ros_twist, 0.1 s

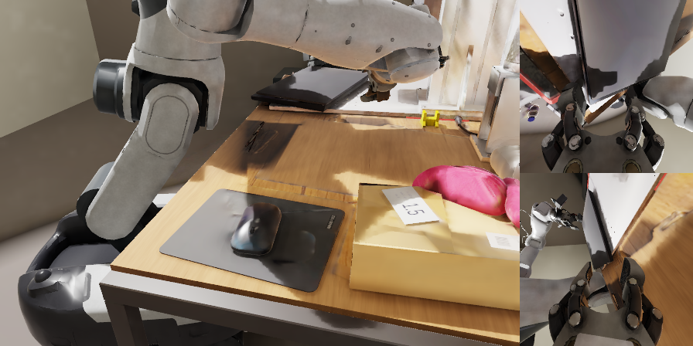R 382 -212 107, 9 88 -46, 17 -47 -87, 52. L 338 233 63, -10 -62 -78, -52 -64 57, 69. Camera 96 -1024 325, 4 89 -46, 100 -6 -4

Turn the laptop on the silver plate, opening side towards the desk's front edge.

right_twist: {linear: {x: 0.000, y: 0.000, z: 0.000}, angular: {x: 0.00, y: 0.00, z: 0.00}}
right_gripper: {position: 0.052}
left_twist: {linear: {x: -0.034, y: -0.007, z: -0.002}, angular: {x: -0.01, y: 0.01, z: 0.03}}
left_gripper: {position: 0.067}
